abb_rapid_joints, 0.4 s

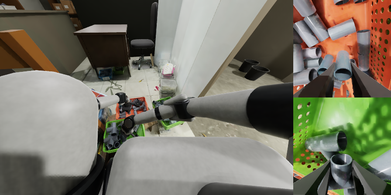R joints -41 -16 -102 -66 -85 -30 -66, 338 182 54, 46 -2 -89, -65 67 -35, 38. L joints -38 43 -62 -87 -17 31 -55, 492 217 80, 3 -2 -100, -100 0 -3, 29. Torso joints 200. Base. Camera 64 60 700, 69 -1 -72, 0 -100 1
T_ROB_R: MoveAbsJ [-40.6,-16.2,-102.1,-66.1,-84.9,-30.1,-66.2], vmax, fine, tool0;
T_ROB_R: g_MoveTo 37.9;
T_ROB_L: MoveAbsJ [-38.2,43.4,-61.5,-87.4,-17.2,31.2,-55.2], vmax, fine, tool0;
T_ROB_L: g_MoveTo 28.7;
Set_torso [200.0];
Set_base [0.0,0.0,0.0];

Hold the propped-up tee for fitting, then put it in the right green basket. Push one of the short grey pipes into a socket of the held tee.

T_ROB_R: MoveAbsJ [-43.6,-13.9,-101.3,-72.0,-82.2,-30.1,-68.3], vmax, fine, tool0;
T_ROB_R: g_MoveTo 0.0;
T_ROB_L: MoveAbsJ [-40.4,45.5,-62.4,-91.1,-15.7,32.9,-56.4], vmax, fine, tool0;
T_ROB_L: g_MoveTo 0.0;
Set_base [-0.1,0.0,0.0];
